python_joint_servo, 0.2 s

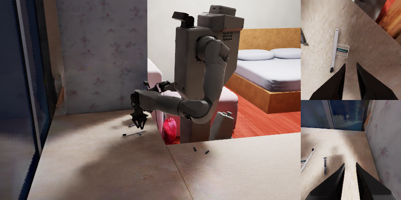R joints 48 -4 -4 135 -5 -16 0, 344 -252 144, 94 0 -33, 0 -100 1, 29. L joints 39 41 -65 -106 -34 -8 90, 449 90 74, -9 -3 -100, -42 91 1, 29. Camera 965 1697 876, -32 -88 -34, -94 34 0
right.servo_j([0.837, -0.067, -0.073, 2.350, -0.086, -0.284, 0.005])
right.gripper.move(0.029)
left.servo_j([0.678, 0.710, -1.132, -1.847, -0.589, -0.143, 1.563])
left.gripper.move(0.029)

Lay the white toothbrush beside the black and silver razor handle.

right.servo_j([0.839, -0.068, -0.067, 2.349, -0.085, -0.279, 0.006])
right.gripper.move(0.030)
left.servo_j([0.771, 0.634, -1.188, -1.743, -0.568, -0.255, 1.552])
left.gripper.move(0.030)
